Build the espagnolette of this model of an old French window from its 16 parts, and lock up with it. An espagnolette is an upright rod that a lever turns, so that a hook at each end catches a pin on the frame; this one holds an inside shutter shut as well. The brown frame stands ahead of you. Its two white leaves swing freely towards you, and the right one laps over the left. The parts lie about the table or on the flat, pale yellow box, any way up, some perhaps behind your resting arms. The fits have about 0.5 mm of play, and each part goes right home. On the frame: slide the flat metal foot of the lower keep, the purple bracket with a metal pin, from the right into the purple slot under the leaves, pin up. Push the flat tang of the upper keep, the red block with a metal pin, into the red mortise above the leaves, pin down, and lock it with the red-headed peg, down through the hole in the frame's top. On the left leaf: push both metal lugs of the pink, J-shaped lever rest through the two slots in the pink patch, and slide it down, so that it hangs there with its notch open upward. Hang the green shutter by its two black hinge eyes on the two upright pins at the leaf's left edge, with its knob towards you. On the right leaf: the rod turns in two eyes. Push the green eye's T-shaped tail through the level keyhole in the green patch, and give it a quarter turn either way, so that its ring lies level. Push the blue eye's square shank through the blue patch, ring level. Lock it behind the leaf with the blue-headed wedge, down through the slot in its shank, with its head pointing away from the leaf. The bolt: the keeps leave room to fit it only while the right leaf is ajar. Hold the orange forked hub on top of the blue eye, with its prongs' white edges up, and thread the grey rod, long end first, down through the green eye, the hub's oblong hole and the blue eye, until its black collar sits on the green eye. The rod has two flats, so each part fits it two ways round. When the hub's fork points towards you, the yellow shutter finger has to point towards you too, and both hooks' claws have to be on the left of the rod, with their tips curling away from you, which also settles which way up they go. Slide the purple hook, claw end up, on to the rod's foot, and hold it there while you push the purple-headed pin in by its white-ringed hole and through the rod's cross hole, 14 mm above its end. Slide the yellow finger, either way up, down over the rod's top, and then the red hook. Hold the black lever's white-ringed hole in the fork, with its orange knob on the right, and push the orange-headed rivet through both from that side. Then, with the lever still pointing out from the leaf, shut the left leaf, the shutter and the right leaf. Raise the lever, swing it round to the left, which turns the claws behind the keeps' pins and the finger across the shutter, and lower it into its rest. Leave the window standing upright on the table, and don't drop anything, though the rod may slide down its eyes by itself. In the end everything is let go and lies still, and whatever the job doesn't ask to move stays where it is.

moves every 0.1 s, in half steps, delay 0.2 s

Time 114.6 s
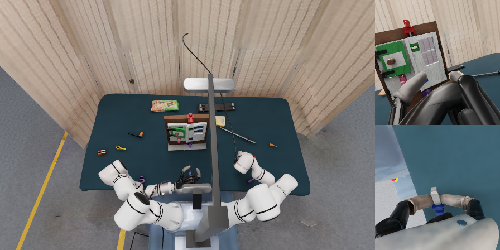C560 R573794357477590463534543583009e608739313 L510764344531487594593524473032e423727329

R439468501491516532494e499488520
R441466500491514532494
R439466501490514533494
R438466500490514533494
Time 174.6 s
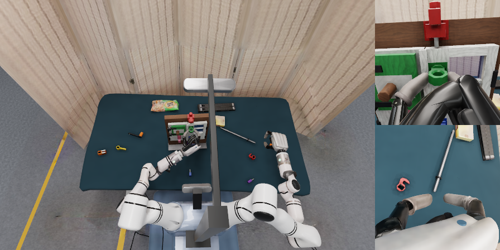C560 R614771388470585544515459590018e613736263 L508754394494500600600503506024e435755295

L499506501
L499506501
L499506501
L499506501
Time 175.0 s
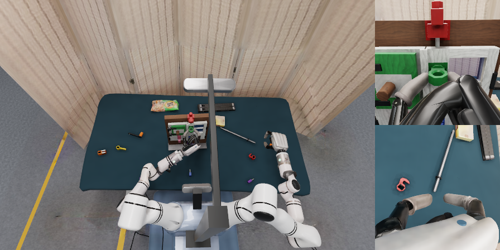C560 R614771388470585544515459590018e613736263 L508754395494502600600501506024e435755295

L499506501
L499504501500500500514
L501502501500500500505
L503502497497496500500
L503502492496492498500e492498488
L502502487496492498500e492500483
L502504490493496498500
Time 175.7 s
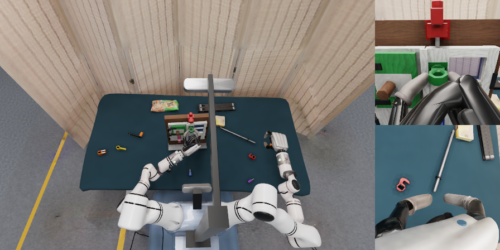C560 R614771388470585544515459590018e613736263 L508754394491502600600501509025e435755294

L502504490494494500500
L503504489496492498500
L505504487496490498500
L503504492493494498500
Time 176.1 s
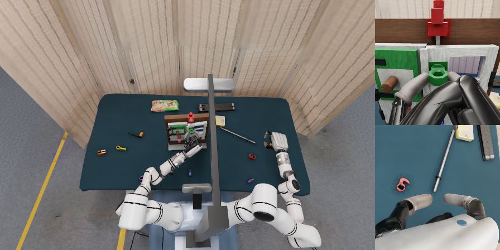C560 R614771388470585544515459590018e613736263 L509754392486505599599500514025e434755291

L503504492493494498500
L505504490494490500500
L506506489493488498500
L507508493490492495500
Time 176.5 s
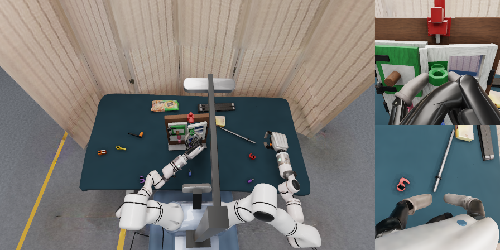C560 R614771388470585544515459590018e613736263 L510754390480508598598501520025e434755288

L505508493487498498500
L503506494490498501500
L502506496
L501506499
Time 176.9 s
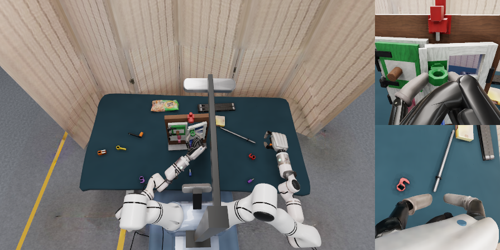C560 R614771388470585544515459590018e613736263 L511754388477514596597501523025e434755286

L500506500
L500506500
L500506500
L500506500
L500506500
L500506500
L503506494493500498500
L506506492486498497500
L509506489482498498500
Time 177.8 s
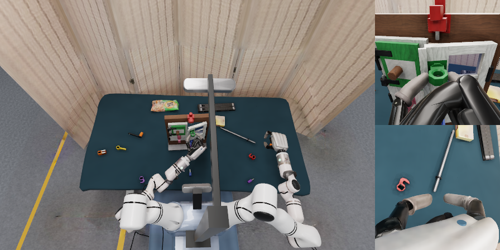C560 R614771388470585544515459590018e613736263 L511754388477515596597501523025e434755286

L508506490486498499500
L508506490486500497500
L509504489483498496500
L512504489483498496500
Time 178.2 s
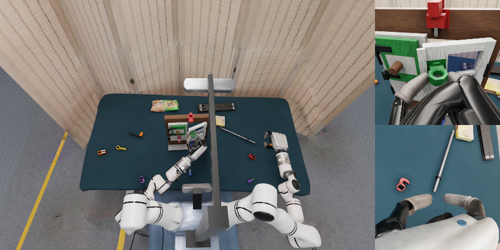C560 R614771388470585544515459590018e613736263 L512754386476525594597501524025e434755284

L510504491486498497500
L512504489486498497500
L515504487485498495500
L516504488483498496500
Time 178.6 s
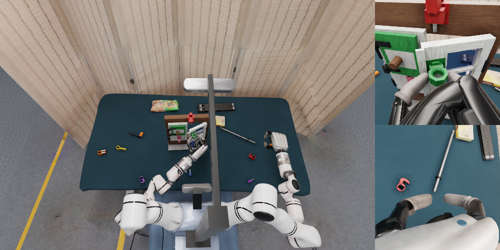C560 R614771388470585544515459590018e613736263 L513754385477535591597501525026e434755283

L516504491489498499500
L500500500500500500500
L500500500500500500500
hold
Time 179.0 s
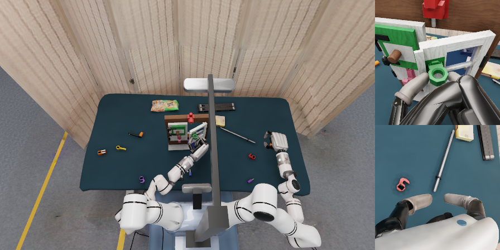C560 R614771388470585544515459590018e613736263 L514754384477544587597500526026e434755284

hold
hold
hold
L500500500500500500512
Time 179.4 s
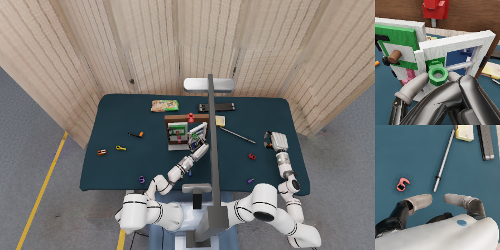C560 R614771388470585544515459590018e613736263 L514754384476544587597500526026e434755285

L500500500500500500512
L500500500500500500507
L503496500
L504494499
L504494499
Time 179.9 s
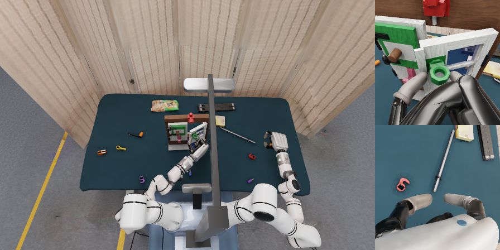C560 R614771388470585544515459590018e613736263 L513755384476545586596501527031e434755285

L504492499
L504492499
L504492499
L504492499
L504492499
L503492497
L501494499
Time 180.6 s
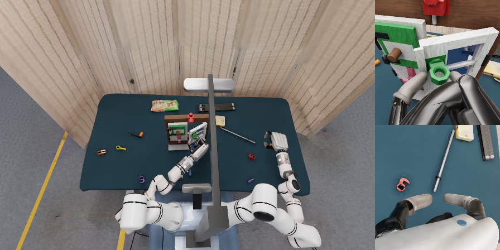C560 R614771388470585544515459590018e613736263 L513755384476545586596501527031e434755285

hold
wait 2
L505512493
L509524486
L506528483501502501500
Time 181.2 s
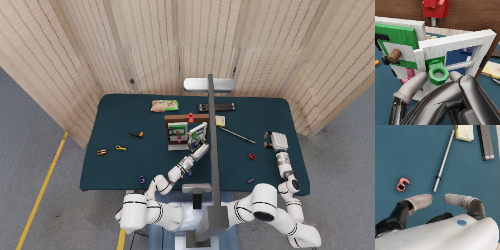C560 R614771388470585544515459590018e613736263 L514755383477545586597500526031e434755284

L502520482506502503500
L492518483503508503521
L485514484503512503521
L481514491501516504512
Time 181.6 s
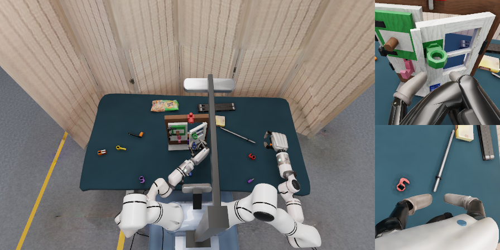C560 R614771388470585544515459590018e613736263 L515760379480544587598500522040e432754282

L482516498501520504505
L484512503501524507500
L486510505501524507500
L490508507502524509500e460472539
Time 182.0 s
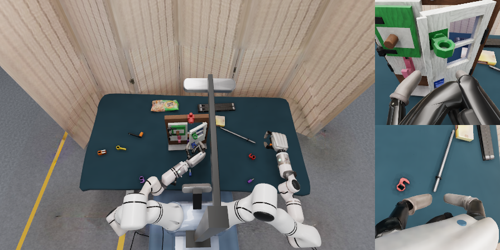C560 R614771388470585544515459590018e613736263 L512762378489543589599503511048e425751283

L490510507500522508500
L491506508502522509500
L493506507500522508500
L494506508498522510500
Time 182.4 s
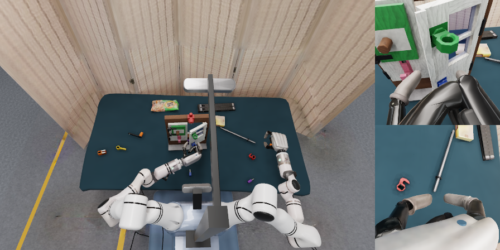C560 R614771388470585544515459590018e613736263 L510765380503543590599509493049e416744293

L494504508500522508500
L494504508500522508500
L495506507498524510500
L494504508497524511500
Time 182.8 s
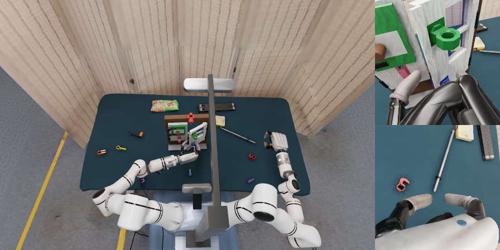C560 R614771388470585544515459590018e613736263 L508766381514545588596514477049e412737303

L494502508497522511500
L497502508498522510500
L498502507498522510500
L500500503497512506500
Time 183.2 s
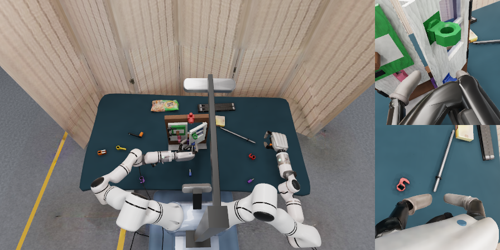C560 R614771388470585544515459590018e613736263 L507767382523548584591520463049e411731311

L501496501
hold
hold
hold
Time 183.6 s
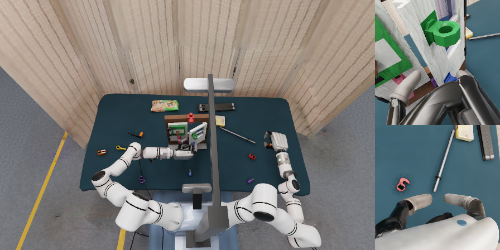C560 R614771388470585544515459590018e613736263 L507768383528550582587523457049e412728317

L516500512
L534500523
L538498495
L533498462
L534500448
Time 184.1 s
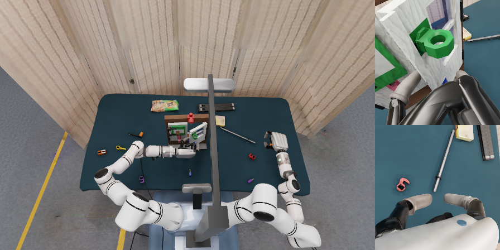C560 R614771388470585544515459590018e613736263 L512768385527550582587523457049e413728318

L529502457
L533502465
L537502466
L538502473e512518495
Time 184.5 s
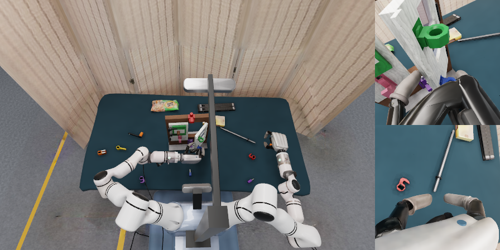C560 R614771388470585544515459590018e613736263 L518767376528550582587522456049e413730316

L535502479e513516499
L526500487
L515500492
L514500495
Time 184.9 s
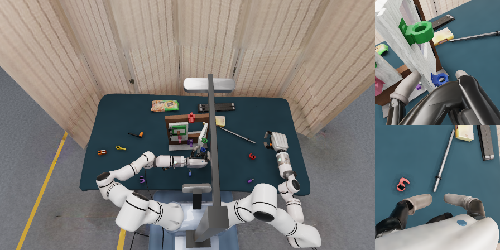C560 R614771388470585544515459590018e613736263 L525767371528550582587522456049e414732316

L517500495
L519500494
L514500495
L509500498
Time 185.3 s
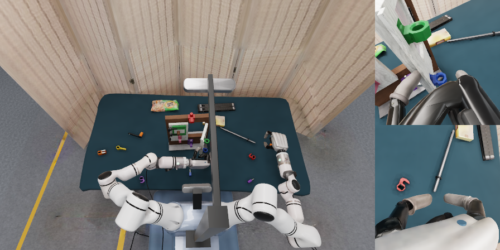C560 R614771388470585544515459590018e613736263 L528767370528550582587522457049e416732317

L510500496
L513500496
L513500496
L509500498
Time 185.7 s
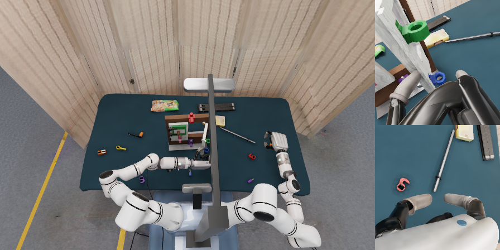C560 R614771388470585544515459590018e613736263 L530767369528550582587522457049e417733318

hold
hold
hold
hold
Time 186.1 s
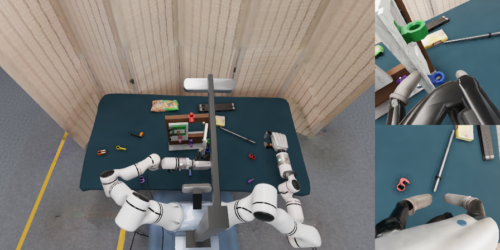C560 R614771388470585544515459590018e613736263 L531767369528550582587522457049e418733319

L511500498
L523500495
L526500496
L523500498
L514500501
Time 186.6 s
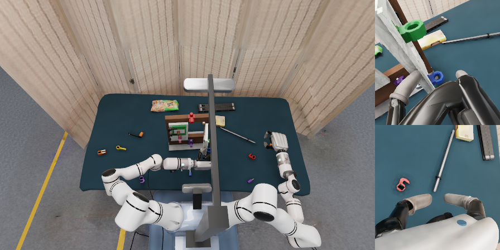C560 R614771388470585544515459590018e613736263 L534767368528550582587522457049e419733320

L508500500
L499502487
L493502474
L487506471497498500500
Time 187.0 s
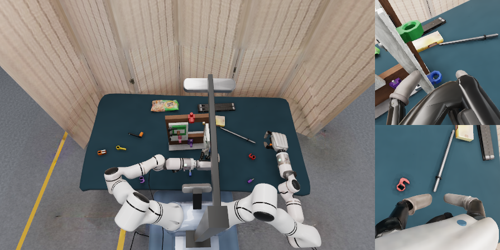C560 R614771388470585544515459590018e613736263 L537767367528550582587522456049e420733322

L483512478494496500500
L477524486483492502476
L471534492474488502476
L468538494472486501490
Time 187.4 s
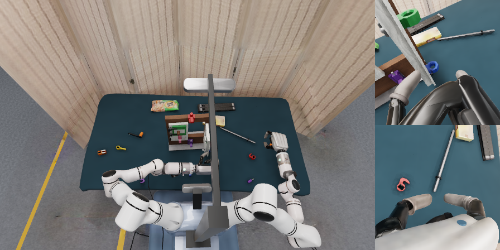C560 R614771388470585544515459590018e613736263 L534770361526555579588519457042e418733318

L468540491469486501500
L468540491467484503500
L466540493466484501500
L466540493469484501500e488500484
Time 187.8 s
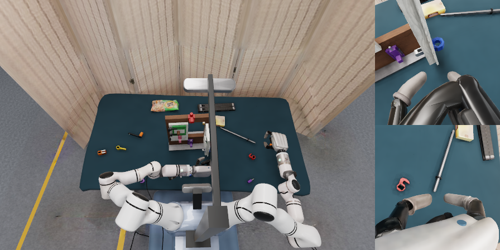C560 R614771388470585544515459590018e613736263 L529778359518572567592511462029e415732316

L466542493469484501500
L468540491470484503500
L465542491467482503500
L467540490470482503500
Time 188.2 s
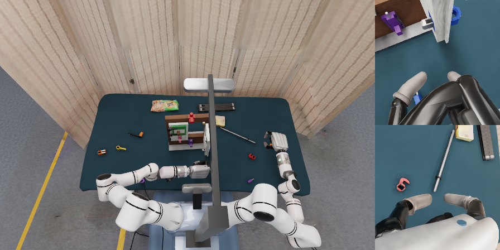C560 R614771388470585544515459590018e613736263 L523785357513584552595505470029e413732314

L467542490470482503500
L467542490470482503500
L465540491469480504500
L478524496480488502500
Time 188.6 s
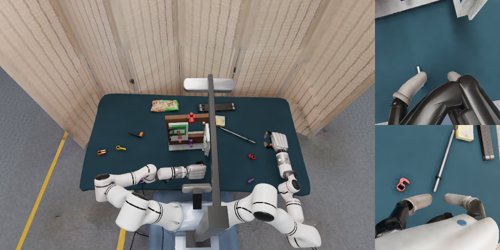C560 R614771388470585544515459590018e613736263 L517793355506594533598500481029e412731314

L482520498486490502500
L482524492482488501500
L478526493483488502500
L485516498490492501500
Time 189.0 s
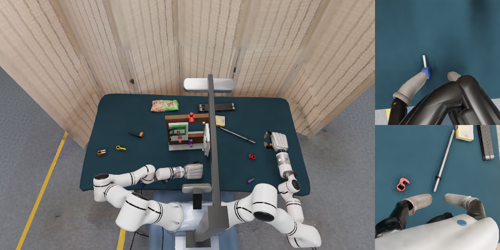C560 R614771388470585544515459590018e613736263 L513798353502598518600499490029e411729314

L487512498490494501500
L489512497490494501500
L489512497491494502500
L489512497491494502500
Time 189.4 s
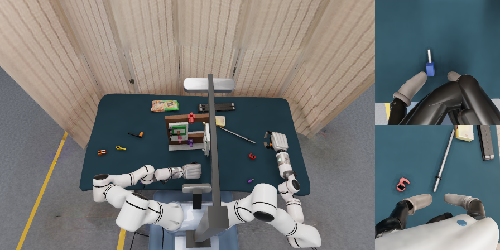C560 R614771388470585544515459590018e613736263 L510801352501600509600499496029e411729313

L490512498493494501500
L490512498493494501500
L490512498490494501500
L492506500494496500500
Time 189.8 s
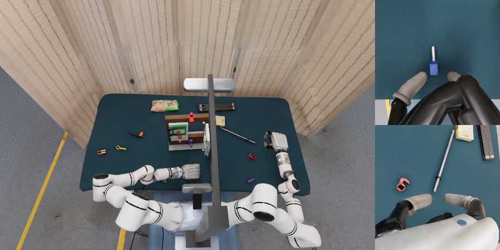C560 R614771388470585544515459590018e613736263 L509804351500600503600500500029e410729314

L496502501
hold
hold
hold
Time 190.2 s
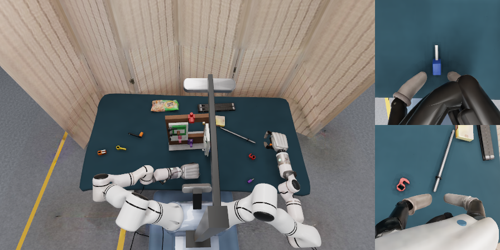C560 R614771388470585544515459590019e613736263 L508804351500600501600500502029e410729313

hold
L497512503
L497522503501502501500
L499524501
L500518500
L499514499
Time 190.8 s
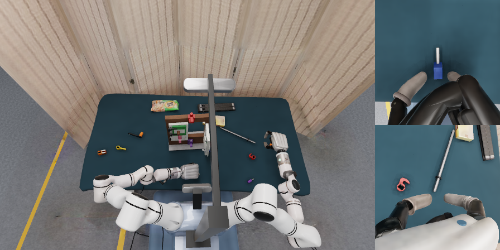C560 R614771388470585544515459590019e613736263 L508808351499600501600501501029e411731313

L500512500
L500514500
L500514500
L500508500
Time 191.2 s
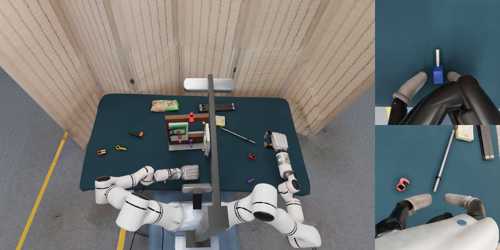C560 R614771388470585544515459590019e613736263 L507810351499600501600501501029e412732312

L500504500
L500506500
L500506500499500501489
L500502500499500501489
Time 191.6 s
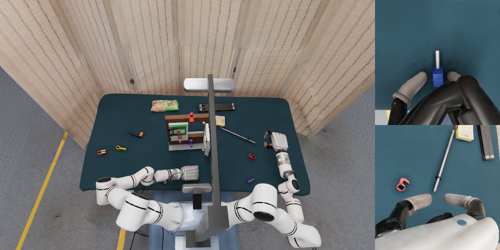C560 R614771388470585544515459590019e613736263 L507812351499600501600501501029e413734311

L499500501500500500495
hold
hold
hold
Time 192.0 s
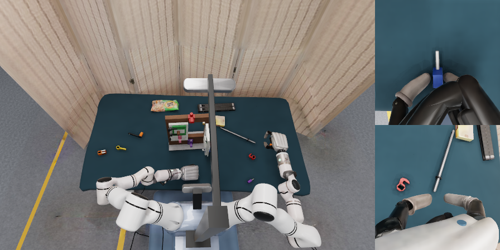C560 R614771388470585544515459590019e613736263 L507812351499600501600501501018e413734311

L500500500500500500484
L500500500500500500484
L500500500500500500492
L500500500500500500492
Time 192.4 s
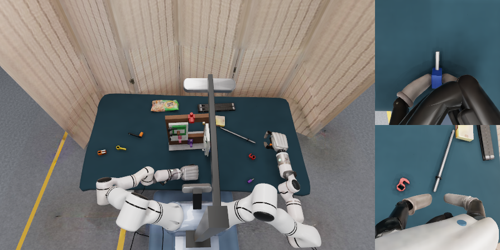C560 R614771388470585544515459590019e613736263 L507812351499600501600501501012e413733311

L500500500500500500492
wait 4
L500472500504504502492
L500442503508508503492
L498454507517518506492
L497482511524524511492
L497494508526526511492
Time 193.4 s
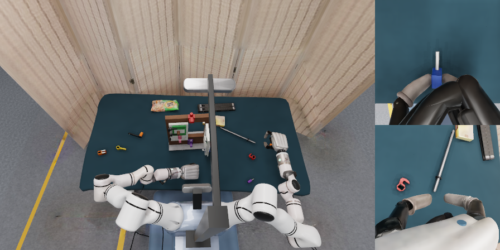C560 R614771388470585544515459590019e613736263 L508806352498600505600502496012e411729314

L501492507526526511492
L500492506526526511492
L500492508528528513492
L500492508528526513492
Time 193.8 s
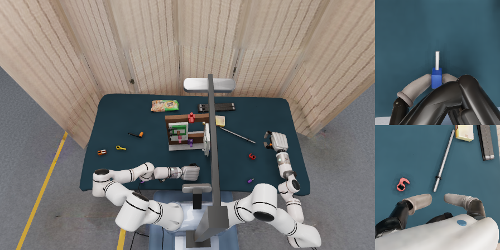C560 R614771388470585544515459590019e613736263 L507803354493596527597513478012e411725319

L502490509526526511492
L500492508525526513492
L500492508526526514492
L501492507526526514492
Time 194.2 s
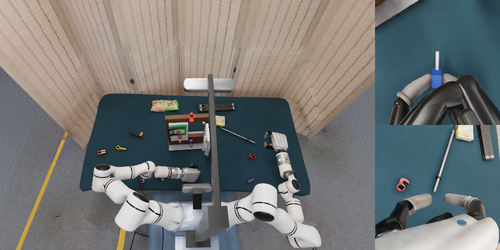C560 R614771388470585544515459590019e613736263 L507802356492589544591525466012e412721323

L501492510526526514492
L499492511528524513492
L501490510529524514492
L502490509528524515492
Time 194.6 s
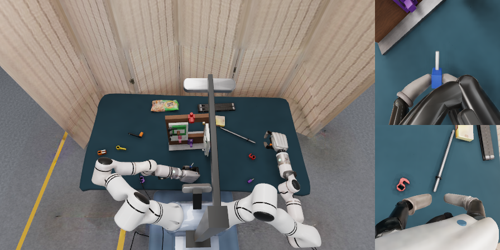C560 R614771388470585544515459590019e613736263 L507800357494579561581540457012e414716328

L502490511528526515492
L502490511528524515492
L502490511528524515492
L504488510528524515492
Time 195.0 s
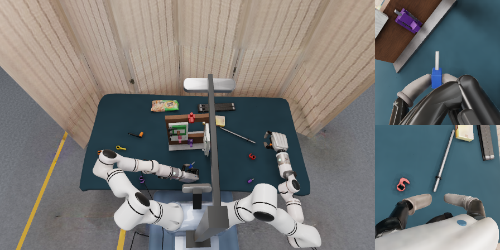C560 R614771388470585544515459590019e613736263 L508799359498565576568557453012e419709334

L504488510528524515492
L505488509529524514492
L504488510529522514492
L504488510529522517492e585450534
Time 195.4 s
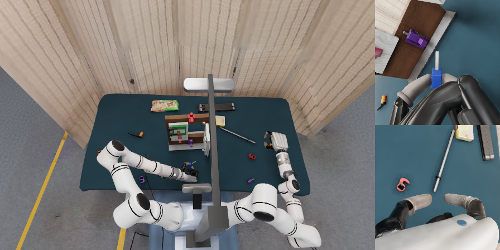C560 R614771388470585544515459590019e613736263 L508797361505550587553572456012e428700341

L504488510529522517492e591452528
L508486509530524516492
L507488507528522515492
L505490509526522517492
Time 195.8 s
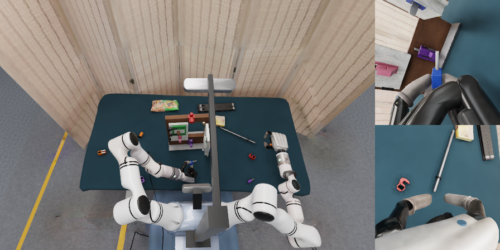C560 R614771388470585544515459590019e613736263 L508795363515532594537586465012e442692347

L505490509528520515492
L505488506528520515492
L505488506528520515492
L504488507529520517492
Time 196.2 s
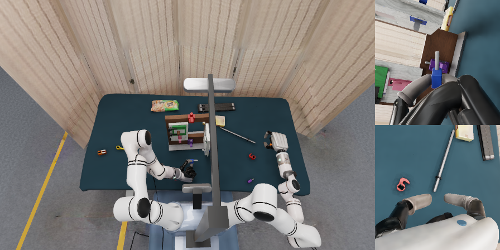C560 R614771388470585544515459590019e613736263 L510793364529513595521596480012e458688348

L504488507527518518492
L505488506527518518492
L507486507528520515492
L505488506528520515492
